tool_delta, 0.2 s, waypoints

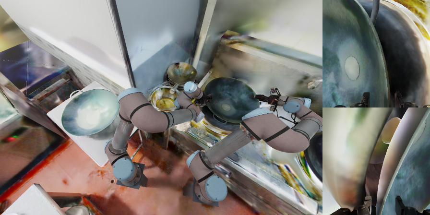R 770 855 681, -55 55 63, -77 -62 -14, 38. L 371 854 629, 62 76 17, -77 64 -7, 38. Camera 1027, 0 83 56, 100 0 0

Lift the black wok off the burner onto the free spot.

R501502505500501500501 L499499506500500500499
